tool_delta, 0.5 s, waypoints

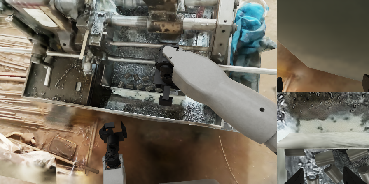R -36 784 187, -2 99 -17, -99 1 17, 44. L -358 1085 62, -20 61 76, 98 16 13, 89. Base. Camera 882, -20 96 21, 98 20 0

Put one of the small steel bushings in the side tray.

R497505520498500500501 L500500500500500500499 B500500500
